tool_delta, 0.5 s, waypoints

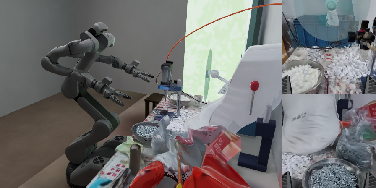R -100 639 1605, 87 37 -32, -35 1 -94, 119. L 85 628 2097, 88 35 -31, -33 1 -94, 119. Camera 877, 0 34 94, 100 0 0

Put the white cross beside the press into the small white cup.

L471521547497489501477
